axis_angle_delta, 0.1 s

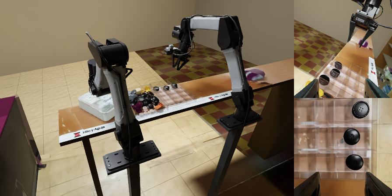R 385 -137 154, -6 36 -93, 100 -1 -7, 48. L 374 160 185, 27 -96 1, -88 -25 42, 49. Camera -449 403 578, 77 -33 -55, -39 -92 0

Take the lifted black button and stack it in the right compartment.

right position: 0.2 -0.2 1.6; rotation: 0.46 -0.88 0.14 3.1; gripper: 4.8
left position: 0.0 0.0 0.0; rotation: 0.18 -0.93 0.33 0.1; gripper: 5.0
